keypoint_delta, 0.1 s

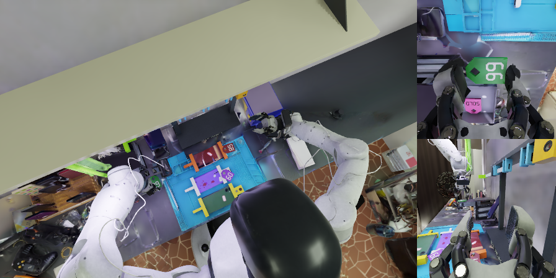R 192 1007 349, -88 -45 -13, -14 0 99, 54. L -230 1053 102, 22 97 11, 42 1 -91, 56. Camera 1228, 0 96 27, 100 0 0

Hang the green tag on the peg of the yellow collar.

R500500500500500495499500504 L566512495493499506508500486
